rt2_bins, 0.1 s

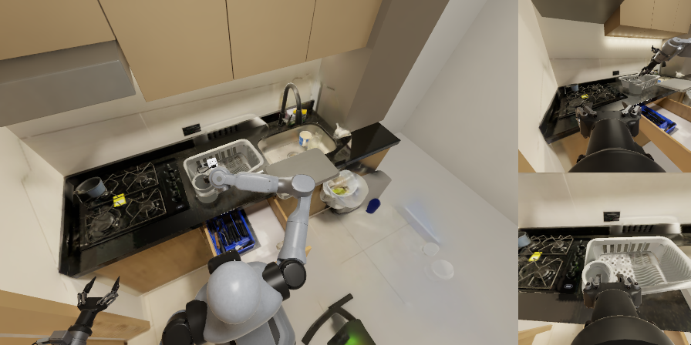R 632 -81 185, 66 5 -75, 5 -100 -3, 46. L 298 439 235, 89 -38 -26, -40 -92 -3, 90. Camera -142 -11 1185, 55 -26 -80, -42 -91 0

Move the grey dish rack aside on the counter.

0 131 136 127 127 131 125 124 128 128 128 128 128 128 0
